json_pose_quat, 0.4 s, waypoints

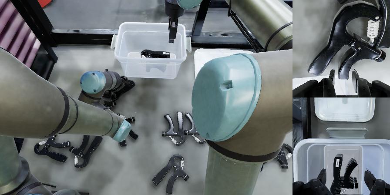R 691 -62 202, 0 0 -100, -100 2 0, 73. L 572 169 31, 60 -13 -79, 21 98 0, 35. Camera 75 1 765, 47 5 -88, 5 -100 -2
{"right": {"position": [0.691, -0.062, 0.202], "rotation": [0.002, 0.700, -0.714, -0.002], "gripper": 0.073}, "left": {"position": [0.572, 0.169, 0.031], "rotation": [0.321, 0.101, 0.941, -0.034], "gripper": 0.035}}

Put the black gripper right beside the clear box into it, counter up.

{"right": {"position": [0.691, -0.062, 0.203], "rotation": [0.002, 0.700, -0.714, -0.001]}, "left": {"position": [0.575, 0.168, 0.021]}}
